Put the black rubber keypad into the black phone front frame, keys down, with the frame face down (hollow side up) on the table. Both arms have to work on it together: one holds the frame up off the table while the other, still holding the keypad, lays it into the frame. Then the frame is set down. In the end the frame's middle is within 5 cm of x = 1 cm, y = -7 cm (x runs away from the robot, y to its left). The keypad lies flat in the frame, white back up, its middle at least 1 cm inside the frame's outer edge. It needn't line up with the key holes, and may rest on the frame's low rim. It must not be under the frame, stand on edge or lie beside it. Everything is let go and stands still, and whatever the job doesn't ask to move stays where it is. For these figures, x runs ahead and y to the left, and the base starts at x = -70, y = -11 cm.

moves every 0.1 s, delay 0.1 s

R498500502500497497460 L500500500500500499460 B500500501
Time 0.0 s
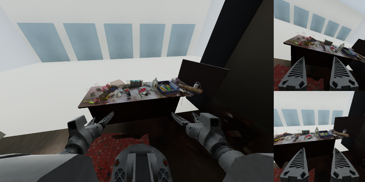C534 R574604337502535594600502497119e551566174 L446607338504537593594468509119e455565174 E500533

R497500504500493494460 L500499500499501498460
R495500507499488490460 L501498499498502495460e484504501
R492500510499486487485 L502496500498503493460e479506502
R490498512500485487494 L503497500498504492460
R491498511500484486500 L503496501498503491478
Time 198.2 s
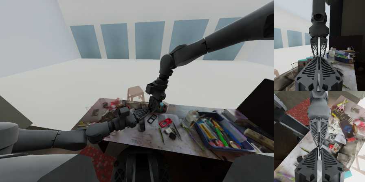C533 R523609349477596487451500587027e603495308 L520606347586508550551500414003e386549280 E500533

hold
hold
hold
hold
R509502505500500500530
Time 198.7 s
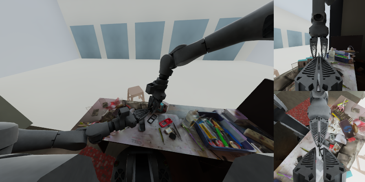C533 R523609349477596487451500587030e603496308 L520606347586508550551500414003e386549280 E500533

R517504510500500500530
R519505511501500499517
R517505509502494497500
R516504507504489495500
R513504506504490495500
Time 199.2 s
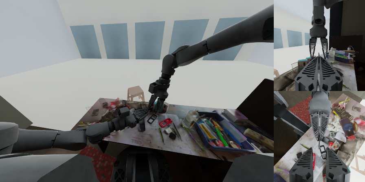C533 R529610353479597487446499584060e604497308 L520606347586508550551500414003e386549280 E500533

R511503505503490495500
R511502506503490495500
R509503505503491495500
R508503504503492496500
R509502504503493496500
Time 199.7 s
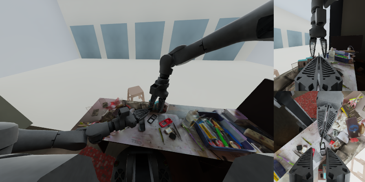C533 R532611355488599489433500574060e601495309 L520606347586508550551500414003e386549280 E500533

R509502504503493496500
R508502504503493497500
R506501502501496498500
R505501501
R504501502
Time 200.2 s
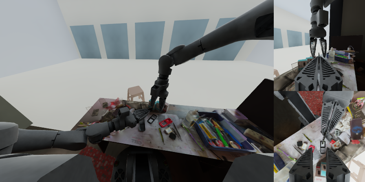C533 R534612356492599492426500567060e600495310 L520606347586508550551500414003e386549280 E500533

R504501502
R504501501
R504501501
R503501501
R502501501
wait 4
Le497507487
Le495515474
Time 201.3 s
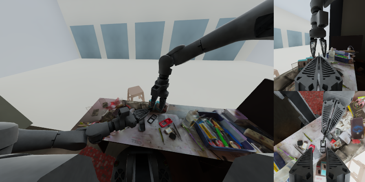C533 R535612356493599492426500567060e600495310 L521602349586506550550502414003e386550278 E500533

L499514491496500500500e496521467
L499518489495500500500e497523465
L501520486494500501500e499524463
L501520485494501502500e500525460
L501517486495501501500e502528456
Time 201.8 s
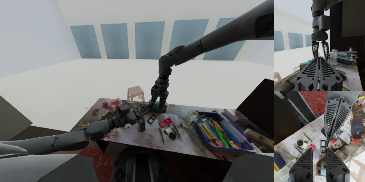C533 R535612356493599492426500567060e600495310 L521603349586506551551502414003e385557267 E500533

L498512491497500501500e504533450
L496513492497500502500e507537444
L493515493497500502500e505530450
L489516495496499502500e504523457
L486518497496498502500
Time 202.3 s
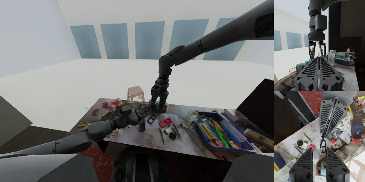C533 R535612356493599492426500567060e600495310 L524601348587504549549501413003e387564260 E500533

L486518496496498503500
L487514498498499503500e500506477
L488511499498499503500e500506478
L488514497497498502500
L487512498497498502500
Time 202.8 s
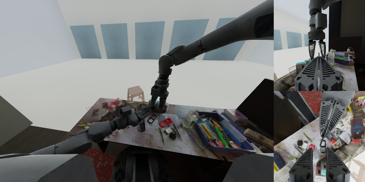C533 R535612356493599492426500567060e600495310 L524603347587505549550500413003e388567256 E500533

L487511500498499503500
L489509500
L490504502
L493502502
L496501502
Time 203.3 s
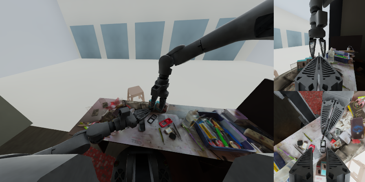C533 R535612356493599492426500567060e600495310 L521606346586508550550500413003e387567253 E500533

L498500501
hold
hold
hold
hold
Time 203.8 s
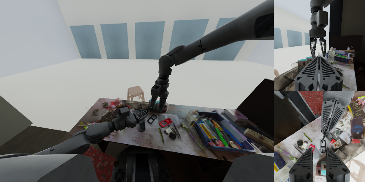C533 R535612356493599492426500567060e600495310 L520606347586508550550500414003e387566252 E500533

hold
R501505506501500499500 L491498495
R502510513502500499500 L483497490
R502518519503500498500 L475496484
R502523521503500497500 L470496481
R502523518502500497500 L472498481
R502527516503501497500 L478501484e494480489
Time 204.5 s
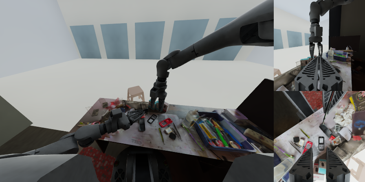C533 R536620365497600496426500567060e596499314 L509603340586508550550501413003e382555249 E500533

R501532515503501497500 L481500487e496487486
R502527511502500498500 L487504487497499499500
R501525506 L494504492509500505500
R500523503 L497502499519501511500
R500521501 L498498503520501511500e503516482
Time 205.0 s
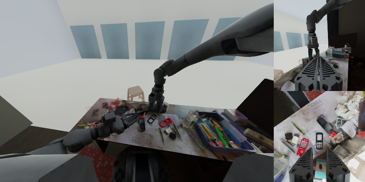C533 R536632370499600500426500567060e592505318 L504604336586509550549512414003e381550246 E500533

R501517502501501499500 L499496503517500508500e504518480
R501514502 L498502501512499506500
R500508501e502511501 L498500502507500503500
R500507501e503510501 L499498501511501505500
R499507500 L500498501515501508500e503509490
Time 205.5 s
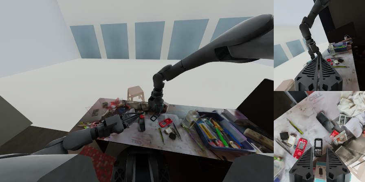C533 R537639370501600500426500567060e591511319 L503604336586509550543542420003e382555240 E500533

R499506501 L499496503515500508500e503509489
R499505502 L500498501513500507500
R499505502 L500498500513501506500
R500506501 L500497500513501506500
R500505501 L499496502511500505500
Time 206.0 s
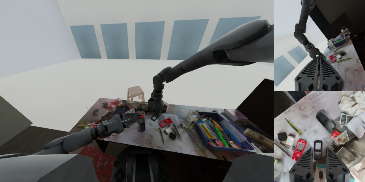C533 R537642370500600500426500567060e591513320 L503604337586508551535564431003e383557237 E500533

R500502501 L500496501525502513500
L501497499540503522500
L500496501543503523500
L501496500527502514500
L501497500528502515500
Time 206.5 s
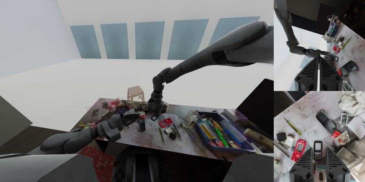C533 R537643370500600500426500567060e591513320 L503603337585507552505597478003e384560234 E500533

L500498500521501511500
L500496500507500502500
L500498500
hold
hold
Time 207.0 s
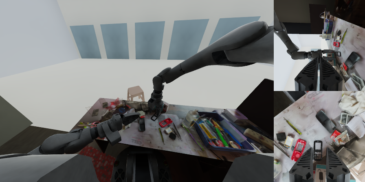C533 R537643370500600500426500568060e591513320 L503602338585506552496600496003e384560232 E500533

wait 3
R507500506 L501499499498501503500
R513500510500501500500 L502499499497501505500
R515501508 L502499498497500505500
R509501504 L501500499498500503500
R507501503 L500500499497500503500
R508501503499501500500 L500499500496499504500
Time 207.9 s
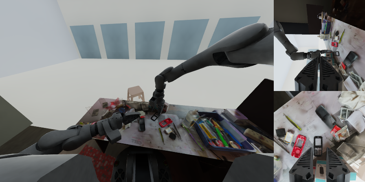C533 R541643375500600501427499568060e592515319 L503602338585514551488599493003e383556233 E500533

R508501503 L501499499496499504500
R507502502 L501500498497500504500
R506502501 L500500499498500503500
R506501501 L500500500497500503500
R506501501 L500500500497500503500
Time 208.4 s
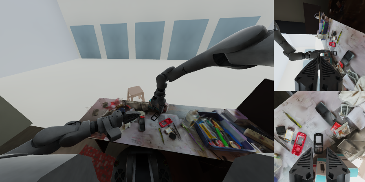C533 R544643377500600501428500569060e593516319 L503601337584522550481598489003e382553233 E500533

R506501501499501500500 L500500499498500503500
R504501500
R502501498
R500501497
R500500497
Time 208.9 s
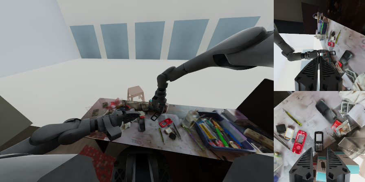C533 R546643378500600501428500570060e593516319 L503601337583525550478597487003e381552233 E500533

R499500497
R499501497
R499501498
hold
hold
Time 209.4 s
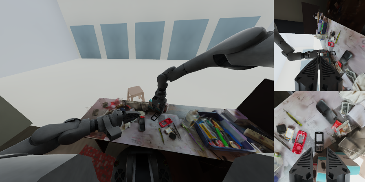C533 R546643378500600500428500570060e593517319 L503601337583525550478597487003e381551234 E500533

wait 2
R500506499 L500499501496500506500
R500512499 L500499501493500511500
R500511499 L502499498495500509500
R501510500 L501499498496500508500
R501509502 L500498500496500508500
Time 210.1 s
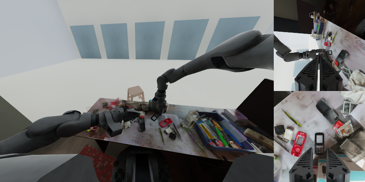C533 R545646376500600499429500570060e593518319 L503601337579539548467592479003e380547236 E500533

R502508502 L501497500497501508500e499499510
R502507503 L501497501497501507500e500503509
R502505503 L501495503499500504500
R502504503 L500495503497499508500
R502504503 L500497501493500513500
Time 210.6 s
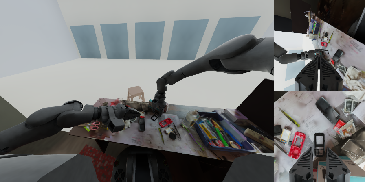C533 R545650376500600499429500570060e592520320 L502601337572554544455584471003e379543243 E500533

R502504503 L500495502494501513500e500475537
R502503502 L498495505497501511500e502481530
R502503503 L500489509501500505500
R502503503 L499491509503500502500
R502502503 L500498502e500513499
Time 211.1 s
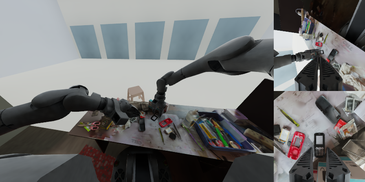C533 R545651376500600499429500570060e592521320 L502600337564567539443575465003e379535254 E500533

R502501502 Le500514498
R502501503 L501496503
R502500503 L500498502
R502500502
hold
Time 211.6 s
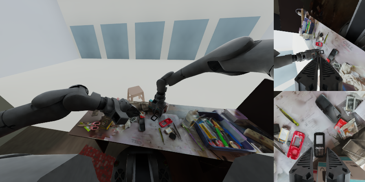C533 R545651377500600500428500570060e592521320 L502600337564567539443575466003e379538253 E500533

hold
hold
hold
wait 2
R500500500501500500495
R500500500501500500495
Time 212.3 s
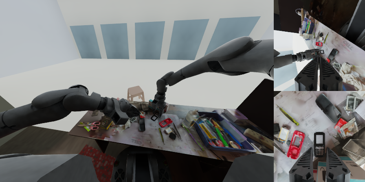C533 R546652377500600500428500570059e592521320 L502600337564566539443575466003e379538253 E500533

R499499499500500500493
R499499500500500500493
R499500500500500500493
R499500500500500500493
R499500500500500500493
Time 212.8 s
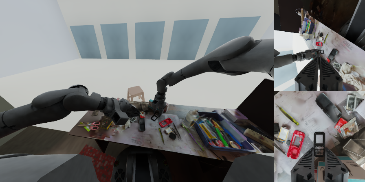C533 R546652377500600500428500570045e592521320 L502600337564566539443575466003e379538253 E500533

R499500500500500500493
R499500500500500500495
R500500500500500500495
R500500500500500500507
hold
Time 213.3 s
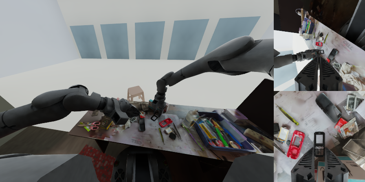C533 R546652377500600500428500570045e592520320 L502600337564566539443575466003e379539253 E500533

R500489500
R500478500
R499468500 Le502521498
R498463500500501501500 Le503529497
R498463502 L503495502
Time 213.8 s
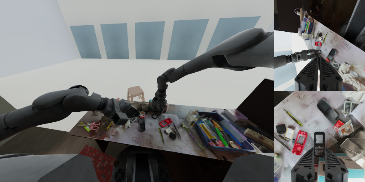C533 R546643376501600500428501570045e594516319 L502601337563567539442574465003e379542253 E500533

R498463501499503502500
R496462499498505503500e510490493 Le504522498
R496464500498505504500e509491493 Le504526497
R495468494497507504500 L502498501
R490467488497506503500
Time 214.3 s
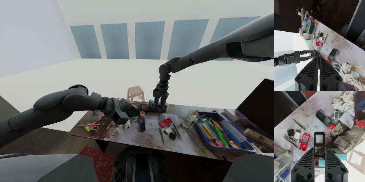C533 R545625376497600497433500575045e597508316 L503600337564566539443575466003e380549252 E500533

R489469488498505503500
R484477483499506503500 L500498501
R479485476498506503500 L503495502e502508505
R478488475498505503500 L504493503e502506507
R478493475498506504500 L509491508
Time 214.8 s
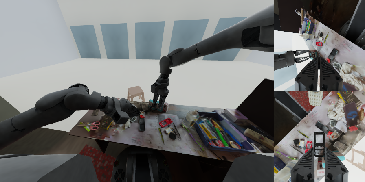C533 R538614365492599493442501581045e600501312 L503599338563567539443575466003e381550255 E500533

R478497475499506504500 L513492510
R481499477499504503500 L512489513
R486499483499503502500 L509489510
R489499488499503502500 L510496510
R490499490 L511502509
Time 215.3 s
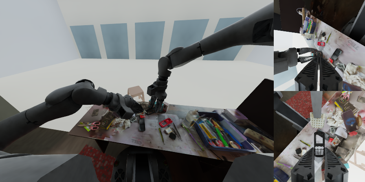C533 R530614355487599492448500586045e601498311 L509598341564567538443574466003e383551263 E500533

R491499491 L509502510e504503515
R492499492499501501500 L508501508e503499513
R493499493 L505500508
R494499495 L504500507
R495499497 L505501505
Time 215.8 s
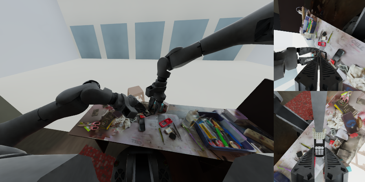C533 R527614352487599491450501586045e601498310 L512599344564567539443575466003e384553269 E500533

R497499499 L504502504
R497499499 L504503503e501498507
R497499499 L504503503e501497507
R498499499 L501500504
L501499503
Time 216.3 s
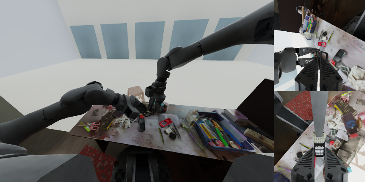C533 R527614352486599491449501586045e601498310 L514601345564567539443575466003e385553271 E500533

hold
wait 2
L501503501
L502508500
L502506500
L502505499
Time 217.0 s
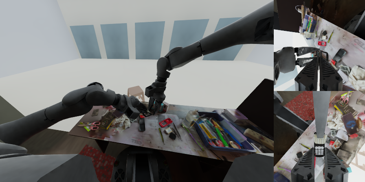C533 R527614352486599491450501586045e601498310 L514603346563567539443575466003e385554271 E500533

L501506499
L501507498
L501507497
L501507497
L500507498
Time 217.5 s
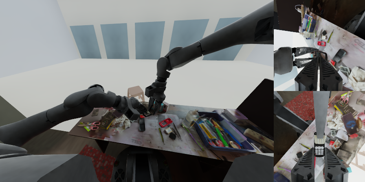C533 R527614352486599491450501586045e601498310 L515605346564566540443575466003e386555271 E500533

L500506498
L500504498
L501502498
L501501498
L501501498
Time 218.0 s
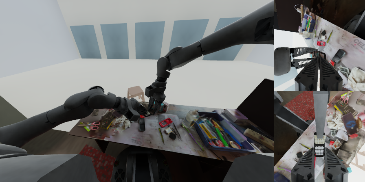C533 R527614352486599491450501586045e601498310 L515606346564566539443575466003e386555271 E500533

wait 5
L500500500500500500508
L500500500500500500508
L500500500500500500506
hold
hold
hold
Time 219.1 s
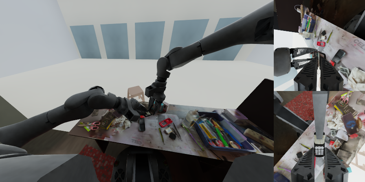C533 R527614352486599491450501586045e601498310 L515606346564566539443575466010e385554270 E500533

hold
L497500499
L495499497
L492498494
L490498491
L493501492
L494501492e497499490
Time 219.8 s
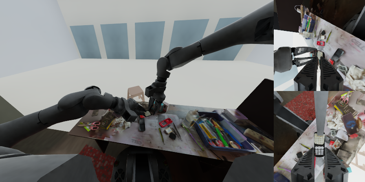C533 R527614352486599491450501586045e601498310 L511606344563566540443575466010e383550266 E500533

L494497494e497500488
L495501490
L497502493
L497501495e500506493
L497497496e500509492
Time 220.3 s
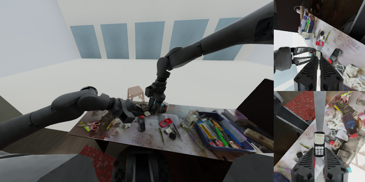C533 R527614352486599491450501586045e601498310 L508604342563566540443575467010e382549262 E500533

L497500494
L497500495
L497499495
L498499496e501509494
L500500497e502512496
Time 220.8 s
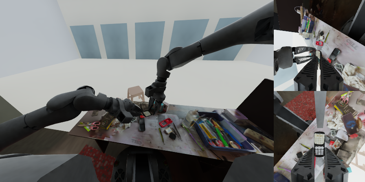C533 R527614352486599491450501586045e601498310 L506603340563567539443575466010e381550259 E500533

hold
hold
hold
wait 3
R500501497500498500500 L488495493502498497500
R500501494501495500500 L475490486505496493500
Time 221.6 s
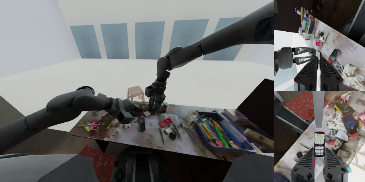C533 R526614351486599491449501586045e601498310 L505601342564565541444576467010e382553255 E500533

R502501495501495500500 L481504474500498494500e500511437
R504502494501491499500 L479507470499497492500e508523428
R505503492501487498500 L475498474502496490500
R504503492501489498500 L483500478501497492500
R504504492501488498500 L488501484500498494500
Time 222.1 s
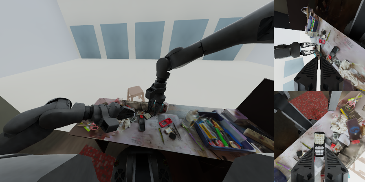C533 R526614347488599490436499577045e601497310 L492597333568553550456585470010e384557224 E500533

R504505490502485497500 L487497490501498495500
R504506488502483497500 L492498494501498497500
R505507488501483498500 L499500497
R505508489501483498500e501504501 L502499499
R504510489502483498500 L501498500
